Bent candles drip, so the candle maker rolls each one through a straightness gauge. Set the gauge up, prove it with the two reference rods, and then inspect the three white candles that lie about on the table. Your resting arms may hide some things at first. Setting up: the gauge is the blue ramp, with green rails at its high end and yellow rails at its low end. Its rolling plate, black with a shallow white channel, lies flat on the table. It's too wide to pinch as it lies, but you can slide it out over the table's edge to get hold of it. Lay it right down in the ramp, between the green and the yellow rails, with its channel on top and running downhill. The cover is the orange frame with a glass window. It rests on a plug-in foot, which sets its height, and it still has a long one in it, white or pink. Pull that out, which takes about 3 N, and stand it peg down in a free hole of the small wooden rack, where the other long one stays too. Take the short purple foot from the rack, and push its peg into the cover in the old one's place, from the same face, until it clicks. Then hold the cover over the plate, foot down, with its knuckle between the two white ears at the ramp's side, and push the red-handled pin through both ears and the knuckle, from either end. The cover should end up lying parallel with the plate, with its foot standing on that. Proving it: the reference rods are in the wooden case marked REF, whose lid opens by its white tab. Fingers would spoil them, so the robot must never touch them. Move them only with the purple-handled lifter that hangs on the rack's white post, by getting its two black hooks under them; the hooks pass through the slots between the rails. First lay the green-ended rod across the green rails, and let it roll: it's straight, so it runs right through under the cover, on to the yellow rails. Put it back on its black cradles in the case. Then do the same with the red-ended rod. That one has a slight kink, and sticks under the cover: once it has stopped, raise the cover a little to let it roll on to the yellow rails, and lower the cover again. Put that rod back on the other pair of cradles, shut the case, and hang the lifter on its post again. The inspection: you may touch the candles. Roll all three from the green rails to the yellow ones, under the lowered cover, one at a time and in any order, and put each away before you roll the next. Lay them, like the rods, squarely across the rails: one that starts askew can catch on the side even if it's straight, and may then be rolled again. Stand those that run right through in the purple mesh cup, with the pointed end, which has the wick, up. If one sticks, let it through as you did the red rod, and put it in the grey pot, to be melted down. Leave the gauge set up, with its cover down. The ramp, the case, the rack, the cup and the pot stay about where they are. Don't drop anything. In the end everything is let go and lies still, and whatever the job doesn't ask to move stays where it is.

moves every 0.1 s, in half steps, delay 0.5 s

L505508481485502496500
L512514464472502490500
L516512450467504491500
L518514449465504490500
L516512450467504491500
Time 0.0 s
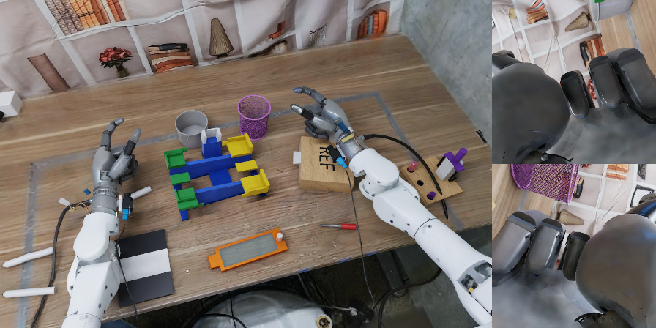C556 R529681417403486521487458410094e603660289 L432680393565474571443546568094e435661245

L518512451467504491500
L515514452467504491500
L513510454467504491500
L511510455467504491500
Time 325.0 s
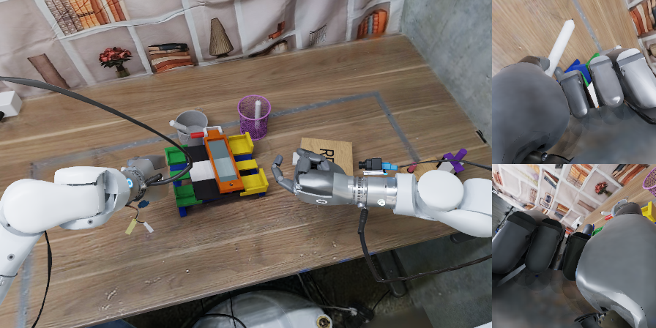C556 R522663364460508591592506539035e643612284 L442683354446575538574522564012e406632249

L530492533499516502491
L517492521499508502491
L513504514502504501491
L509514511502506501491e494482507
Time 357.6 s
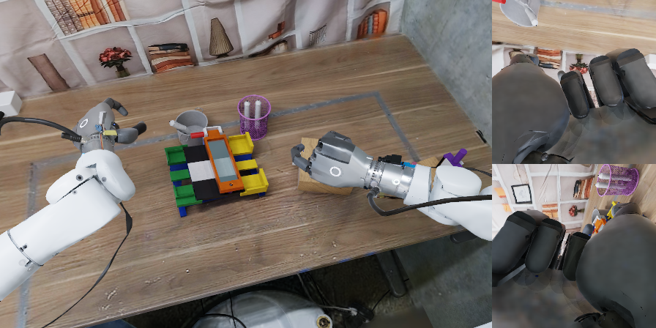C556 R534667370483549585592539496034e643628268 L437661385530576557417491555038e402618258

hold
hold
hold
hold
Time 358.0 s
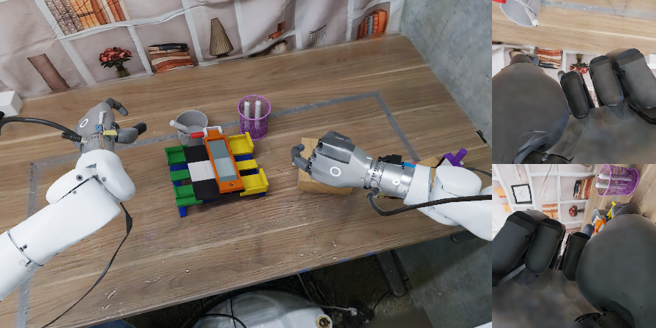C556 R534667370483549585592539496034e643628268 L437661386531576557417491555038e402618258

hold
hold
hold
hold
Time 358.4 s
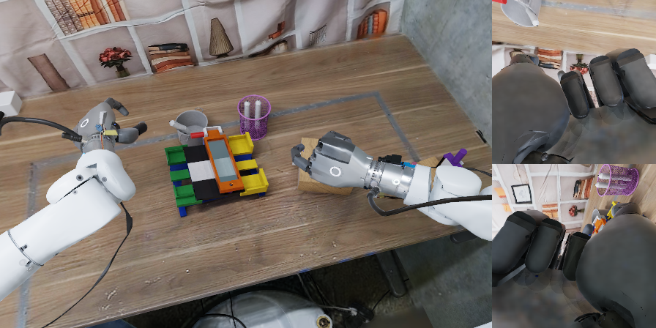C556 R534667370483549585592539496034e643628268 L437661386531576557417492556038e402618258

hold
hold
hold
hold
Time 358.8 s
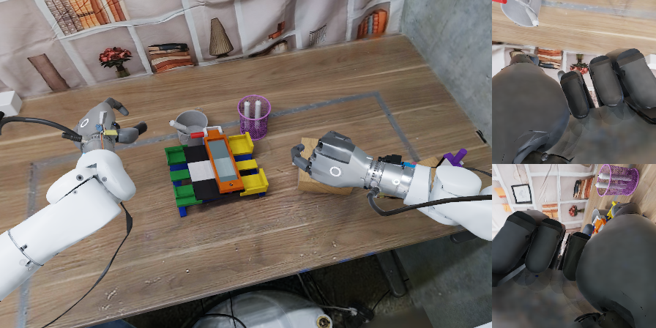C556 R534667370483549585592539496034e643628268 L437661386531576557417492556038e402618258

done
